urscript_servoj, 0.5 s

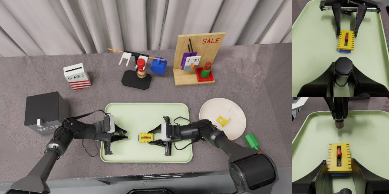R joints 18 97 -43 -94 -59 46, 253 -23 23, 2 89 -45, 100 -3 -1, 37. L joints -6 84 -48 -61 60 112, 258 92 51, 9 -76 -64, -100 -8 -4, 16. Camera 17 -8 848, 46 0 -89, -3 -100 -2
servoj([0.3107, 1.6987, -0.7567, -1.6470, -1.0384, 0.7955]) # right
rq_move(160) # right
servoj([-0.1068, 1.4735, -0.8457, -1.0582, 1.0495, 1.9607]) # left
rq_move(215) # left

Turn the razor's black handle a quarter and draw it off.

rq_move(185) # right
servoj([-0.1069, 1.4989, -0.8284, -1.0722, 1.0399, 1.9809]) # left
rq_move(154) # left
